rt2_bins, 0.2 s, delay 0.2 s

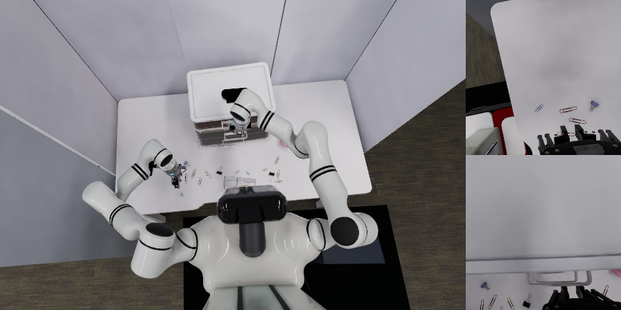R 432 -6 251, 20 0 -98, 4 -100 1, 19. L 282 263 138, 0 0 -100, 99 -14 0, 19. Camera -20 41 1324, 31 -1 -95, -7 -100 -1

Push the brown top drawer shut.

0 123 128 125 128 128 128 173 128 128 128 128 128 128 173
